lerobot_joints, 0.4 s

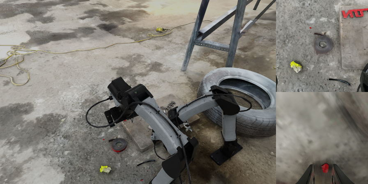R joints 54 107 67 -50 -1 3, 189 33 11, 0 1 -100, 78 -62 -1, 23. L joints 12 77 101 -84 6 11, 277 268 309, 50 0 -86, -2 -100 -1, 98. Camera -250 505 916, 66 -41 -63, -53 -85 0
{"right_j1.pos": 54.1, "right_j2.pos": 106.7, "right_j3.pos": 66.6, "right_j4.pos": -49.7, "right_j5.pos": -0.5, "right_j6.pos": 2.7, "right_grip.pos": 24, "left_j1.pos": 11.9, "left_j2.pos": 77.1, "left_j3.pos": 100.9, "left_j4.pos": -84.2, "left_j5.pos": 6.0, "left_j6.pos": 11.0, "left_grip.pos": 100}

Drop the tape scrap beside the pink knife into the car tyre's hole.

{"right_j1.pos": 53.9, "right_j2.pos": 106.6, "right_j3.pos": 64.0, "right_j4.pos": -47.2, "right_j5.pos": -0.1, "right_j6.pos": 2.5, "right_grip.pos": 24, "left_j1.pos": 11.9, "left_j2.pos": 77.1, "left_j3.pos": 100.9, "left_j4.pos": -84.2, "left_j5.pos": 6.0, "left_j6.pos": 11.0, "left_grip.pos": 100}
